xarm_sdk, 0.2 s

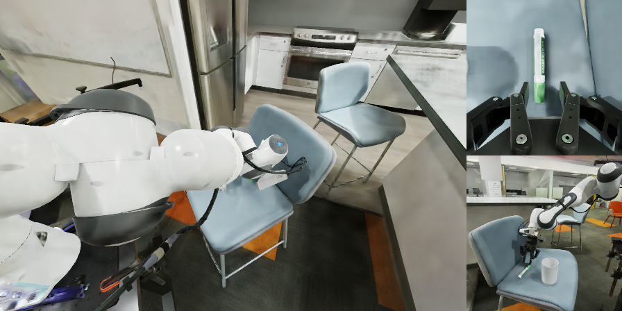R 704 121 58, 4 43 -90, 100 -4 2, 45. Camera 391 -325 726, 30 63 -71, 90 -44 -1
arm.set_servo_cartesian([704.4, 120.7, 58.1, 178.7, -25.6, 88.0])
arm.set_gripper_position(434)

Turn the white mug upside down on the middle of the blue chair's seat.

arm.set_servo_cartesian([644.5, 98.3, 106.1, 180.6, -32.4, 89.5])
arm.set_gripper_position(426)
